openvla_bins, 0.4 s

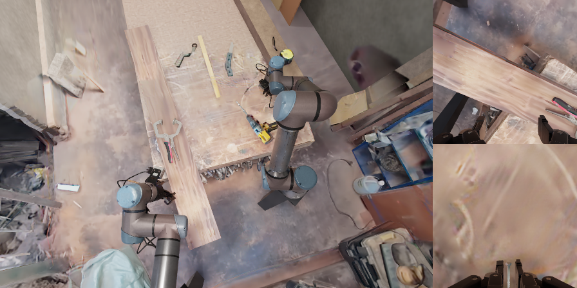R 316 -324 1586, 0 34 94, -68 -69 25, 17. L -216 200 1102, 23 10 97, -72 -66 24, 67. Camera 1397, 0 -35 -94

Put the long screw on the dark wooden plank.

128 128 128 128 128 128 47 128 128 128 128 128 128 193
